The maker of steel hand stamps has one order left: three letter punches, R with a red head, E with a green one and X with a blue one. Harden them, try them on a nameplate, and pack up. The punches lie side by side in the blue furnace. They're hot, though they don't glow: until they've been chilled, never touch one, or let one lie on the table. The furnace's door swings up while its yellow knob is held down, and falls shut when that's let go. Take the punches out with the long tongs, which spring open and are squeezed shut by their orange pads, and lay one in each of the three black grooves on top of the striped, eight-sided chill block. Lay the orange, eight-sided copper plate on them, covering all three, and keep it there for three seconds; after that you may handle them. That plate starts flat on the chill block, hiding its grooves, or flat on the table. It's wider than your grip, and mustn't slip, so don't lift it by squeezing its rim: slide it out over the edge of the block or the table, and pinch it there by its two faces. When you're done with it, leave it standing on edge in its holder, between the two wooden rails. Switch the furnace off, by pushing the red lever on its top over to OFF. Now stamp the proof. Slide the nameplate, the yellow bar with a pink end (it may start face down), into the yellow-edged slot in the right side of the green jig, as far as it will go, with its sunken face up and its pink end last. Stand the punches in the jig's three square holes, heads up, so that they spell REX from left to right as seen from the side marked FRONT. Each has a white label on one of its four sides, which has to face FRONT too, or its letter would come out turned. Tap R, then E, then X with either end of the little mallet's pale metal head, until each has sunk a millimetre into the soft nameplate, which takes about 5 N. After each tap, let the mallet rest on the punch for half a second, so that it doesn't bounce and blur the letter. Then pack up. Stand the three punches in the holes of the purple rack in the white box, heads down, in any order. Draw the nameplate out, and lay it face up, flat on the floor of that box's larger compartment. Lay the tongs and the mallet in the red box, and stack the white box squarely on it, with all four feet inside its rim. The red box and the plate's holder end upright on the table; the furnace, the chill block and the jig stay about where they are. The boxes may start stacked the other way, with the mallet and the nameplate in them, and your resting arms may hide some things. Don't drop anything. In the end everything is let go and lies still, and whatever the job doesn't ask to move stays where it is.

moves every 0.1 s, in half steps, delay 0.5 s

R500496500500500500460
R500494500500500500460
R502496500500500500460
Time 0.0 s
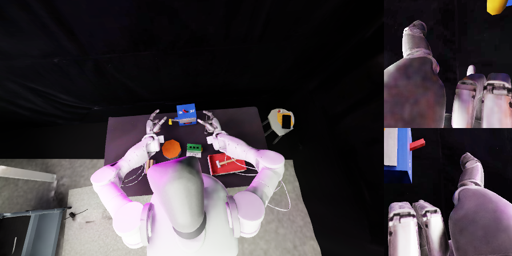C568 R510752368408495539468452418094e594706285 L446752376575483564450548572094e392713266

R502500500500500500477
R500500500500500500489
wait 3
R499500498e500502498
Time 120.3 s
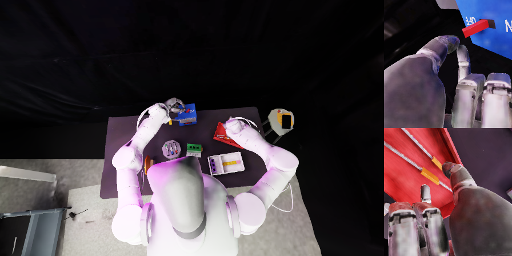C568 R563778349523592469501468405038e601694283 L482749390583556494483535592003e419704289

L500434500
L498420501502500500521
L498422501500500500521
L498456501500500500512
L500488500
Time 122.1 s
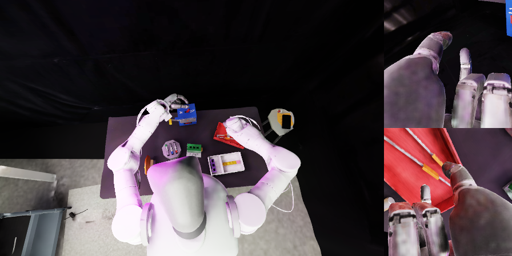C568 R563775350523592469501468405038e601693283 L488732387592539493488543590023e415704287

L445484499466470428500e499574442
L420494500462468427500e499572434
L393508499460466427500e499570426
L368524495459464429500e501566416
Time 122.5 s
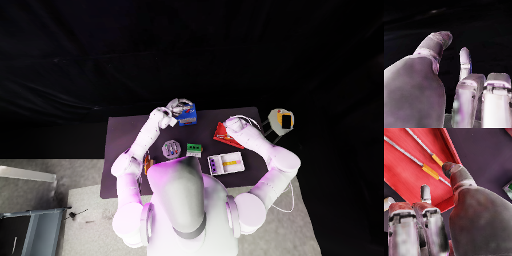C568 R563775350523592469501468405038e601693283 L494729383600497501501560580023e415717281

L345542486459464431500e499560407
L330556472459462431500e499552401
L321566456460462435500e500544395
L319572439463464440500e499534393
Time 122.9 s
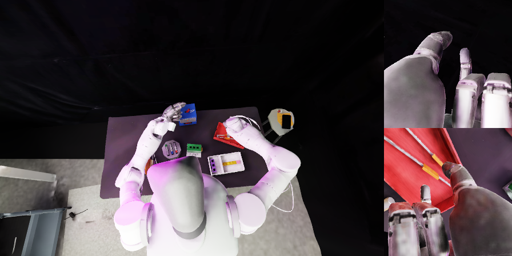C568 R563775350523592469501468405038e601693283 L482726381581450529522573565023e415732269

L320574420466466443500e499524391
L325570405469466447500e500514389
L337560391472468452500e499504391
L349548382477472458500e499494393
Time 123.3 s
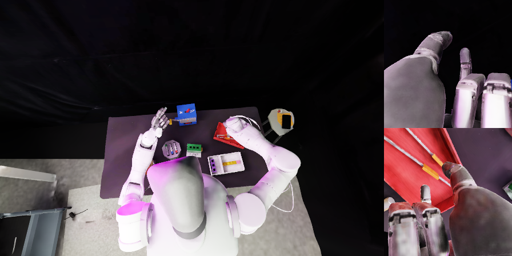C568 R563775350523592469501468405038e601693283 L450735376536433565545573551023e415744249

L362534379480474462500e497486399
L380520381483478469500e498478405
L398506383486482474500e497472411
L415494391489484477500e497468419
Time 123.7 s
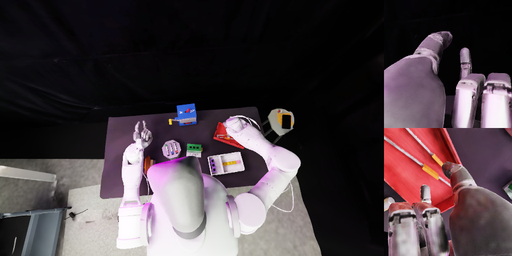C568 R563775350523592469501468405038e601693283 L413748358490446583562563548023e414748226

L430486403492488482500e498466430
L444480415493490486500e498466438
L457476428492494490500e498468448
L469478441494496492500e498472458
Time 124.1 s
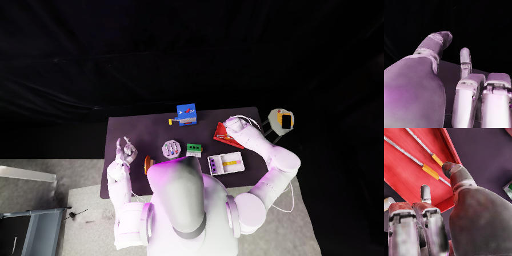C568 R563775350523592469501468405038e601693283 L386753333463464586568552552023e414745205

L478480456497496493500e500476467
L485484470e499482477
L492492484499500498500e499490487
L497498493e499496496
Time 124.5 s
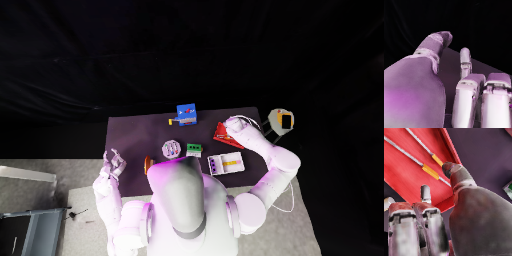C568 R563775350523592469501468405038e601693283 L372749314452475584570546554023e413738190

hold
hold
hold
hold
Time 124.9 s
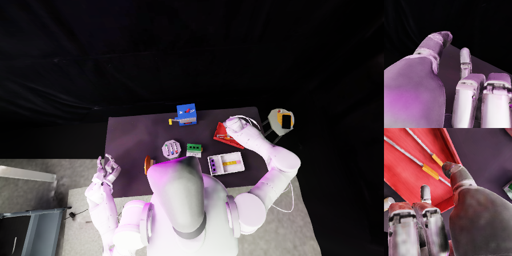C568 R563775350523592469501468405038e601693283 L368745306449478584571545555023e413734184

L511508496497502497500e499494494
L544534486491510486500e497478477
L585564471482522471500e493456459
L621584451475528459500e488436446
L643588427469530449500e487420443
L647582408466526443500e486410447
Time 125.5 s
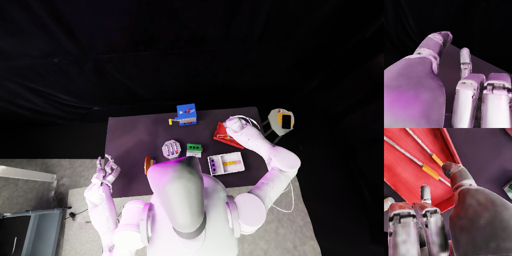C568 R563775350523592469501468405038e601693283 L368745305450479584572545554023e413732183

L641568398466520443500e483410457
L624550400467514447500e485418470
L596530418473508457500e488434481
L557514450484504474500e492460490
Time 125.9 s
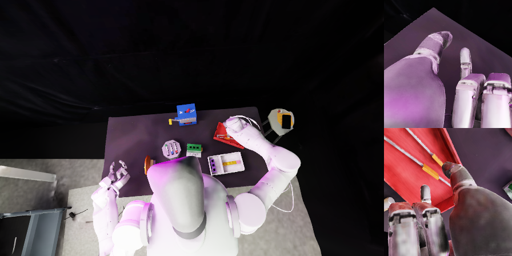C568 R563775350523592469501468405038e601693283 L389758296462503593588531535023e411722175

L521506480494502490500e497486497
L503502497
hold
hold
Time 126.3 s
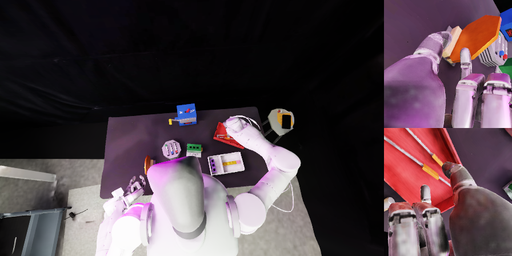C568 R563775350523592469501468405038e601693283 L417769276483536592598499519023e409705166

hold
L510502517500504498500e487514511
L530508546501514494500e465536535
L533508551501516496500e462540540
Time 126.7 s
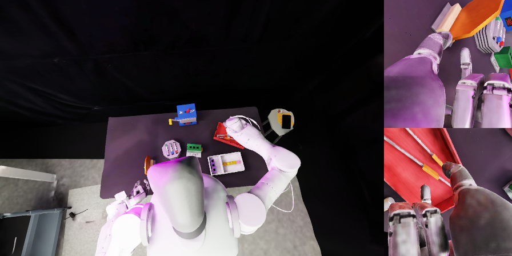C568 R563775350523592469501468405038e601693283 L421770272487542590598492518023e407702166

L516502526500508498500e480518522
L503500505
hold
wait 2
L500500502
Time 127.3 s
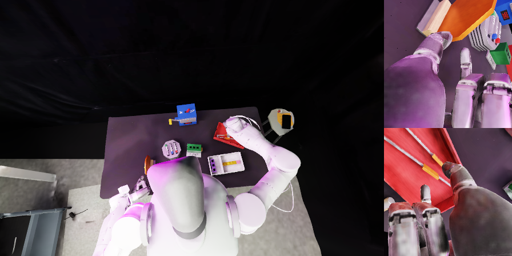C568 R563775350523592469501468405038e601693283 L426771279495542591599489510023e402707171

L501500506
L500500508e464480520
L501500506e453472526
L503502505
L501500506498502500500
L499500506e475488519
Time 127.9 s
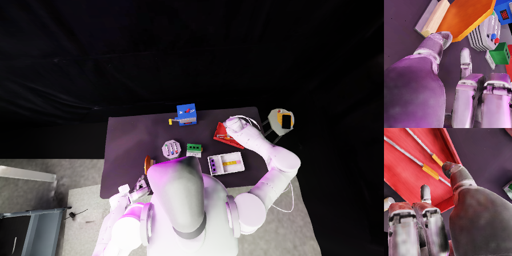C568 R563775350523592469501468405038e601693283 L426771279496542591599488510023e401707172

L501502506e473484520
L501504506
L498504508
L499502506
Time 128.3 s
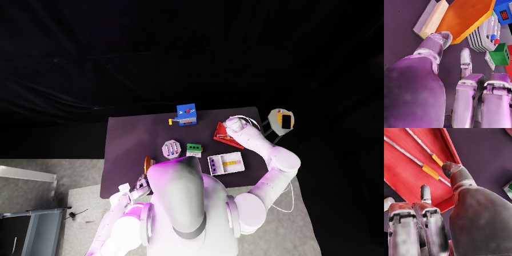C568 R563775350523592469501468405038e601693283 L427771281496542591599488510023e395704175

L501502506
L501502506e485494513
L501502506e484492515
L501502506
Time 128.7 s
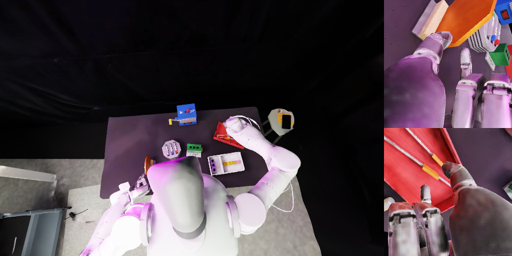C568 R563775350523592469501468405038e601693283 L426771282497542590599488509023e392702178

L499502506
L499502506
L499502506
L500502508
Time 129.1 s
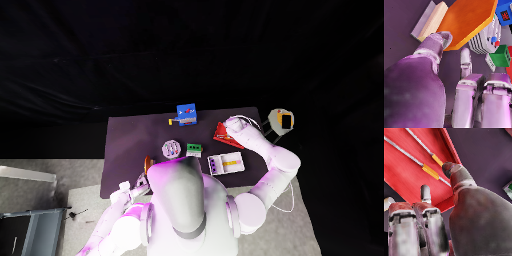C568 R563775350523592469501468405038e601693283 L426772283496542590599488509023e390702180

L500504508
L499502506
L500500502500498500475
L500500500500498500475
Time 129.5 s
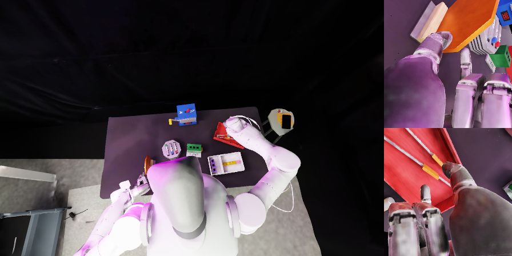C568 R563775350523592469501468405038e601693283 L426772284497542590599488509023e389702181

Le495496505
Le494496507
hold
hold
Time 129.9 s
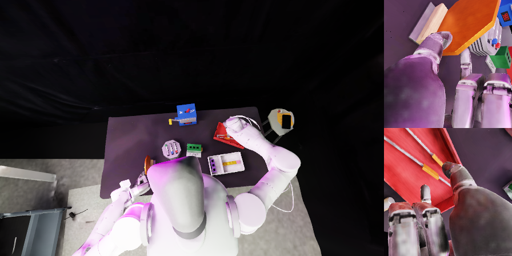C568 R563775350523592469501468405038e601693283 L426773285496542590599488510015e389703182

hold
hold
hold
hold
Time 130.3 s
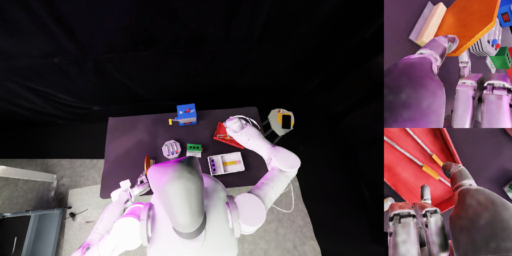C568 R563775350523592469501468405038e601693283 L426773286496542590599488510005e388702182

L500464500
L500428500
L500432500
L498450500
L498474500
L500494500
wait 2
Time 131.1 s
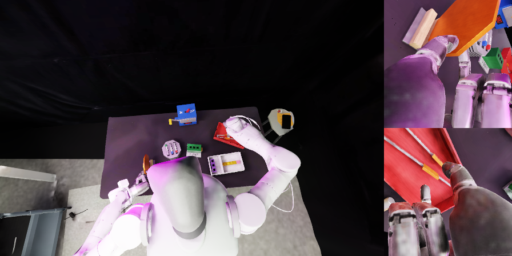C568 R563775350523592469501468405038e601693283 L426763286496542590599488510005e390699179

hold
hold
L500500502501502502498e500502500
L503504505503504507498e501508502
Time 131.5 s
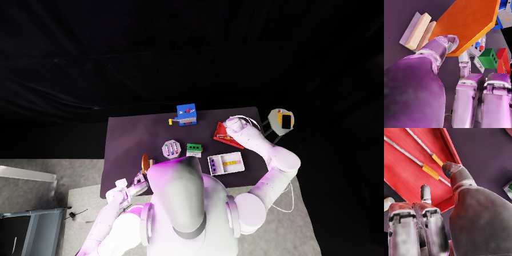C568 R563775350523592469501468405038e601693283 L426759286496543590599488510005e391697177

L506508508505508512498e503516503
L507512512510510519498e505526503
L510514517513512524498e507532506
L513516522514514528498e508538508
L514516528517514531498e509544513
L514514534519516533498e508548516
L516512539520516536498e509550521
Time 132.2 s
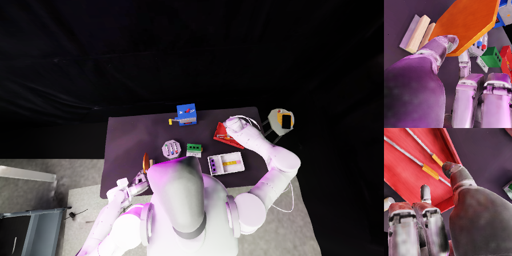C568 R563775350523592469501468405038e601693283 L427760287497539592600495506005e391700178

L517508543522516538498e509548523
L518504547524516539498e508548527
L517500549524516537498e507546530
L517494549524514537498e509544531
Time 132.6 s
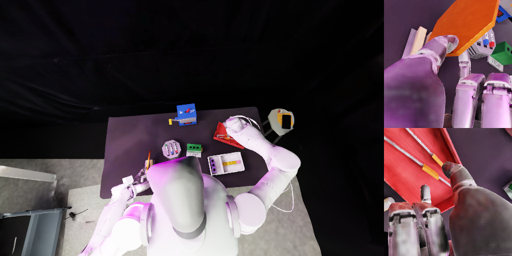C568 R563775350523592469501468405038e601693283 L430765291499528596599516496005e393708180

L517490549525512535498e507540530
L516488547521510532498e505534532
L515486541520508527498e505528530
L513486534517508523498e505522524
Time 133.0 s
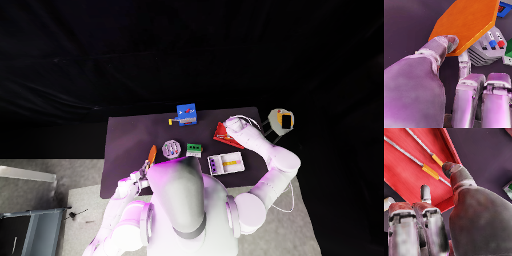C568 R563775350523592469501468405038e601693283 L434768300506513599589544489005e395718185

L509490525512506517498e504516519
L505494515506502510498e502510511
L501498506e501504504
hold
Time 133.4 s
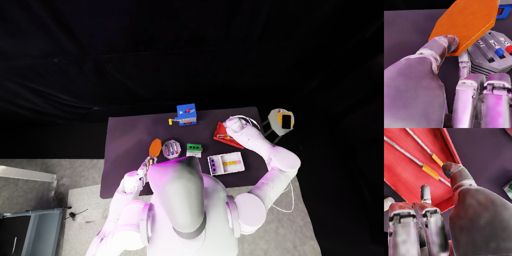C568 R563775350523592469501468405038e601693283 L437767310513498599574566491005e396726191

hold
hold
hold
L504502499501502502498e500500502
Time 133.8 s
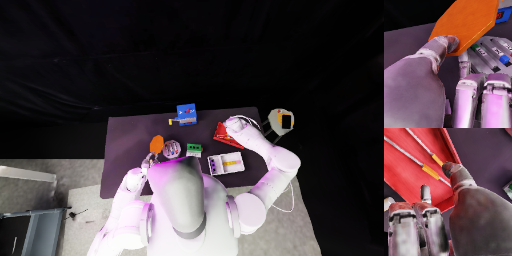C568 R563775350523592469501468405038e601693283 L439765314517493598567574494005e396729195

L511508496500506508498e501502502
L520514494500510516498e503506505
L529520492503514523498e507510506
L533522491503516530498e508512508
L535524492502516533498e508514510
L537522492504516534498e508514510
L534518494506516534498e510514511
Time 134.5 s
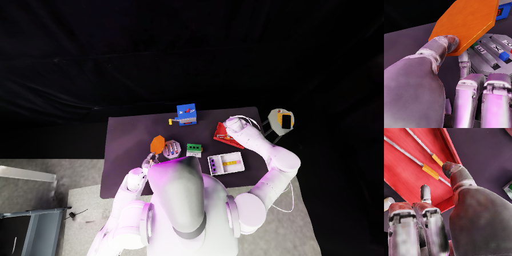C568 R563775350523592469501468405038e601693283 L440767313520493598563578493005e397729195

L530514495507514532498e510512509
L526510496507512530498e508512508
L521506499506510526498e506510508
L515504499506508520498e504508507
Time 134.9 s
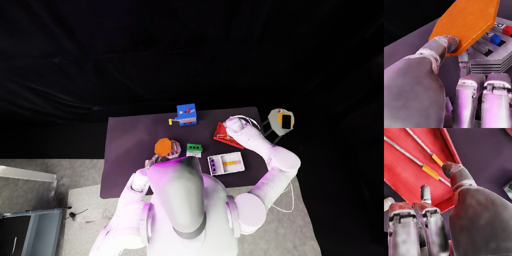C568 R563775350523592469501468405038e601693283 L446772311532497595542590488005e398732197

L508502500504504511498e503504503
L504500501e501502502
hold
hold
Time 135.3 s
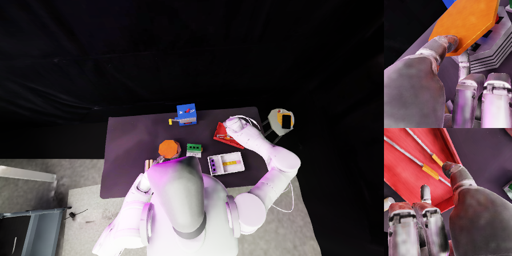C568 R563775350523592469501468405038e601693283 L451776310542502591518598490005e400734198

hold
hold
L500506500498500501498
L502510500497502503498
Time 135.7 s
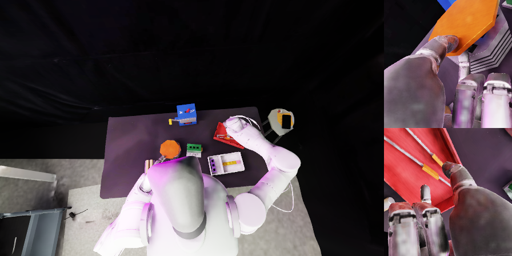C568 R563775350523592469501468405038e601693283 L452776310544503590511599492005e401735199

L502512500
L500510500497500503498
L500506500
L501506502
L500508500
L500508500
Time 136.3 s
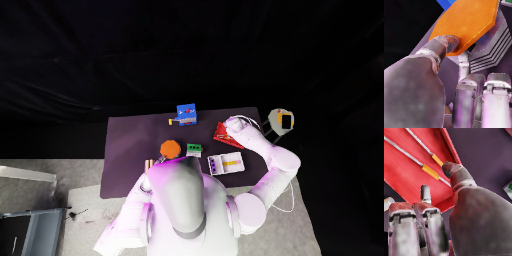C568 R563775350523592469501468405038e601693283 L452777310544504589509599490005e400735200

L500508500
L500506500
L500506502
L500506502
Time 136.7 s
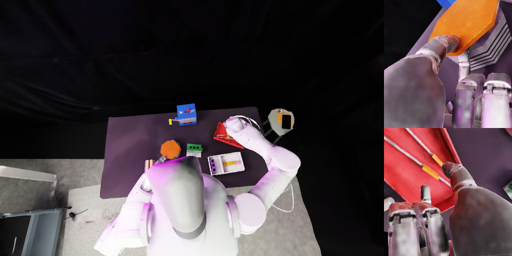C568 R563775350523592469501468405038e601693283 L453779311544506589508599489005e401736201

L500504500500500502514
L500502498500500502509
hold
hold
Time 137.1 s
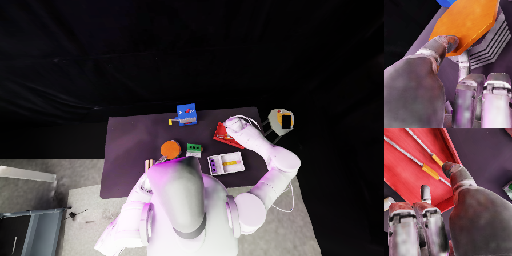C568 R563775350523592469501468405038e601693283 L453780311544506589508599489005e401736201

hold
hold
L499500498500500500508
L497502495500500500508
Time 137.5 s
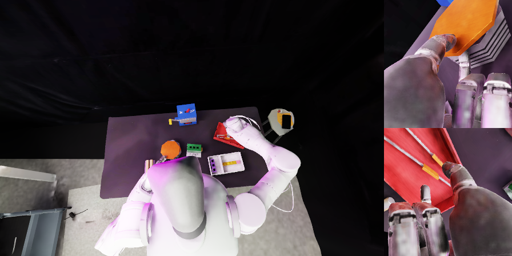C568 R563775350523592469501468405038e601693283 L453781311544506589508599489011e401736201

L497502495500500500505
L496504493
L496504493
L499502498
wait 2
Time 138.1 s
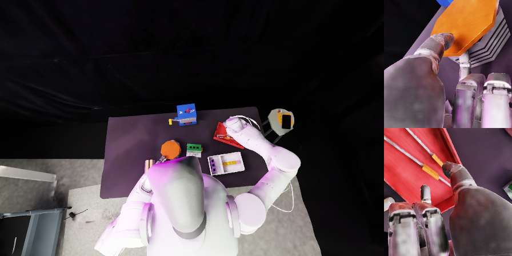C568 R563775350523592469501468405038e601693283 L452781310544506589507599490016e401736200

hold
hold
R492466506
R486430515
